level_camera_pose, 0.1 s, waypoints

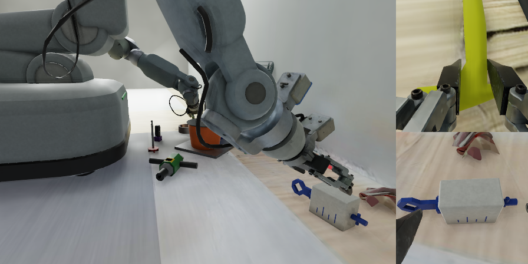R 257 230 439, 68 64 36, 47 0 -88, 100. L -3 311 1332, 14 71 69, 99 -16 -3, 25. Camera 331, 0 27 96, 100 0 0
R564558360568564536547500412100 L499578583514571569599484497025

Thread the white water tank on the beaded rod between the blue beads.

R564558359568564535546500411101 L499578583515571569599484496000
